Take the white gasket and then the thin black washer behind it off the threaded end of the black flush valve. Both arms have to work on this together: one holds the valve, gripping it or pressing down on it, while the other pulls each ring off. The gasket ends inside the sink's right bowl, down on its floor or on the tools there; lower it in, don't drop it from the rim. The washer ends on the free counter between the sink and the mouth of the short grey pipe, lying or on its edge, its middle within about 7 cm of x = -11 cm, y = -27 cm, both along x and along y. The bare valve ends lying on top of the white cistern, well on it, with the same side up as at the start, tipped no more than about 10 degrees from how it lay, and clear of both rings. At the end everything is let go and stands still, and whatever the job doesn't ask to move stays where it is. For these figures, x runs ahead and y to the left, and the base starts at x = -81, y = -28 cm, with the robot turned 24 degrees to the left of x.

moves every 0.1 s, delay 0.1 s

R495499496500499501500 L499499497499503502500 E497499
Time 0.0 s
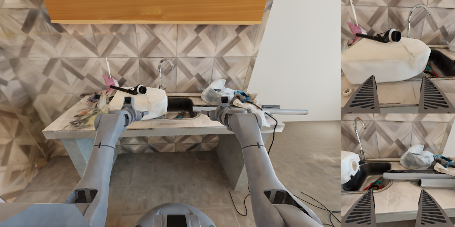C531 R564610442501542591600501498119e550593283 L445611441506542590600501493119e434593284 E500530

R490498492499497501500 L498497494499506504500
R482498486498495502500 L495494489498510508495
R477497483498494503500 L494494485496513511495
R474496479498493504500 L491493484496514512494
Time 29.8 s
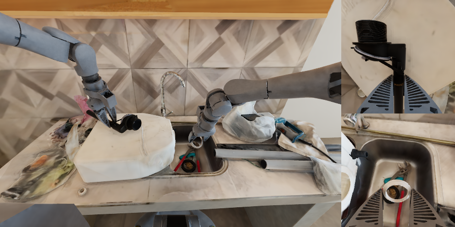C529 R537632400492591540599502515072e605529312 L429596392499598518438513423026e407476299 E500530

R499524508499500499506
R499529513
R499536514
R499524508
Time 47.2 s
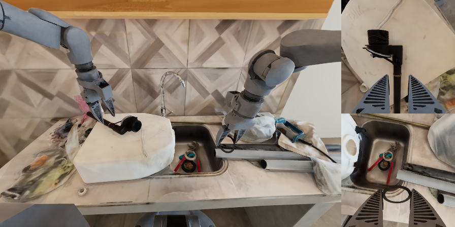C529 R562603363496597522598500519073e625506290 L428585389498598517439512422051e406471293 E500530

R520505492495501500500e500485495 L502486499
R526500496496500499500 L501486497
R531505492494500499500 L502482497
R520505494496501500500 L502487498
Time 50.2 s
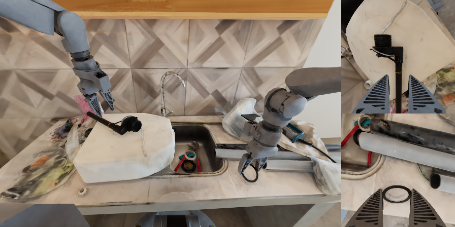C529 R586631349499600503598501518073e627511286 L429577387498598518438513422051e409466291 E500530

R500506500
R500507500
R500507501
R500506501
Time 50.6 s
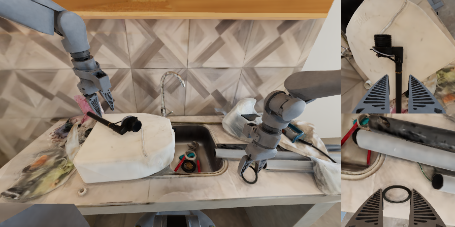C529 R586634349498600503598501517073e627512286 L429577387498598518438513422051e409466291 E500530

R500506501
R500500500
R500500500
R500499501
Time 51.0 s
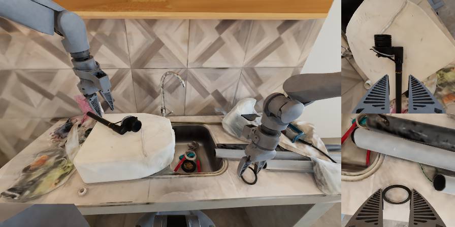C529 R586635349499600503598501517073e627513287 L429577387498598518438513422051e409466291 E500530

hold
hold
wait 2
R499499499500500500517
R499499499500500500517
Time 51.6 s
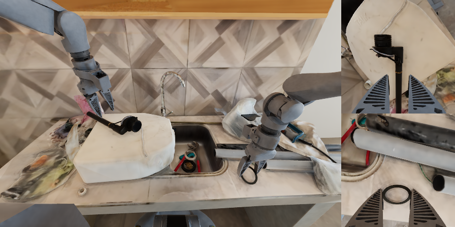C529 R586635349499600504598501517076e627513287 L429577387498598518438513422051e409466291 E500530

R499499500500500500511
hold
hold
hold
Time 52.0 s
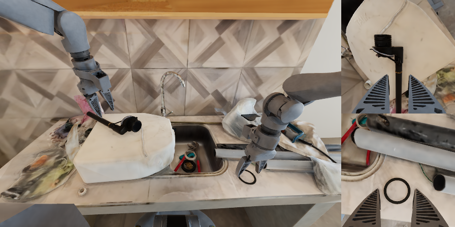C529 R586635349499600503598501517088e627512287 L429577387498598518438513422051e409466291 E500530

hold
R500483502
R500467503
R500451506
R501442508
R503448509
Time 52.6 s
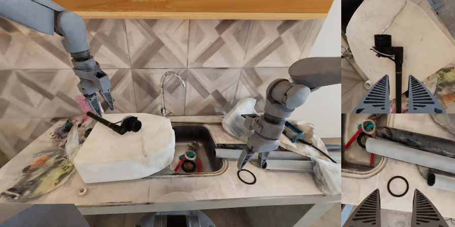C529 R585621350498600503598501517088e627507286 L429577387498598518438513422051e409466291 E500530

R503458507
R503478504
R503492503
R502499500
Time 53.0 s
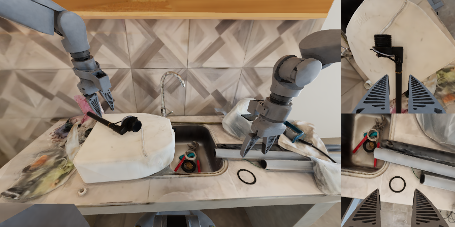C529 R585608352498600504598501517088e627501285 L429577387498598518438513422051e409466291 E500530

hold
hold
hold
hold
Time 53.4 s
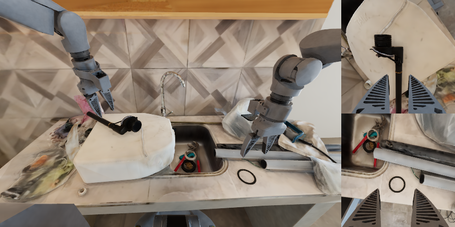C529 R586608352499600504598501517088e626501285 L429577387498598518438513422051e409466291 E500530

hold
hold
hold
hold
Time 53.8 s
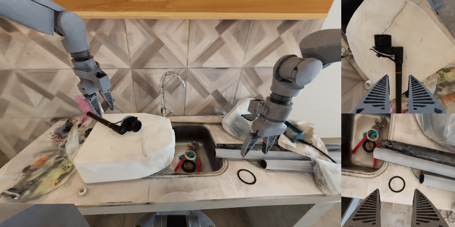C529 R586608352499600504598501517088e626501285 L429577387498598518438513422051e409466291 E500530

hold
hold
hold
hold
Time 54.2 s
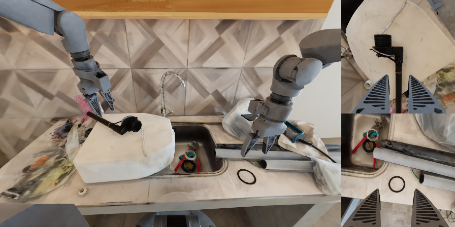C529 R586608352499600504598501517088e626501285 L429577387498598518438513422051e409466291 E500530

done
